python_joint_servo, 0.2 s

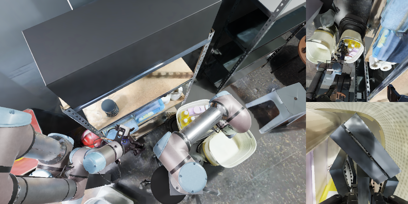R joints 36 14 65 -144 -84 -164, 409 -590 -584, -16 41 -90, -94 -33 2, 20. L joints -11 -83 160 -200 -56 -41, 209 -87 92, 47 -56 -69, 77 64 0, 88. Camera 14 -145 1057, 36 -2 -93, -5 -100 0
right.servo_j([0.635, 0.241, 1.127, -2.507, -1.463, -2.854])
right.gripper.move(0.020)
left.servo_j([-0.199, -1.446, 2.793, -3.484, -0.974, -0.709])
left.gripper.move(0.088)

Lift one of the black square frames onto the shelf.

right.servo_j([0.633, 0.238, 1.131, -2.507, -1.462, -2.858])
right.gripper.move(0.000)
left.gripper.move(0.087)
